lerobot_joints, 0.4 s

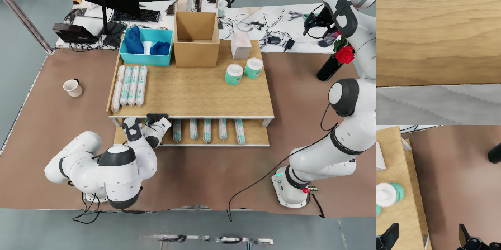R joints -4 7 -2 -80 3 90 5, 601 -570 495, 6 4 -100, -19 -98 -5, 88. L joints 52 -53 -126 -158 -15 199 -73, 354 217 36, 72 -1 -69, -3 -100 -1, 71. Camera -279 26 1223, 45 2 -89, 2 -100 -1
{"right_j1.pos": -3.9, "right_j2.pos": 7.5, "right_j3.pos": -1.9, "right_j4.pos": -79.5, "right_j5.pos": 3.1, "right_j6.pos": 89.8, "right_j7.pos": 5.4, "right_grip.pos": 99, "left_j1.pos": 52.4, "left_j2.pos": -53.2, "left_j3.pos": -125.9, "left_j4.pos": -158.4, "left_j5.pos": -14.8, "left_j6.pos": 199.1, "left_j7.pos": -72.7, "left_grip.pos": 81}

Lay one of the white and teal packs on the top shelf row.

{"right_j1.pos": -3.9, "right_j2.pos": 7.5, "right_j3.pos": -1.9, "right_j4.pos": -79.5, "right_j5.pos": 3.1, "right_j6.pos": 89.8, "right_j7.pos": 5.4, "right_grip.pos": 99, "left_j1.pos": 52.9, "left_j2.pos": -53.1, "left_j3.pos": -125.9, "left_j4.pos": -158.4, "left_j5.pos": -14.4, "left_j6.pos": 199.8, "left_j7.pos": -72.4, "left_grip.pos": 35}
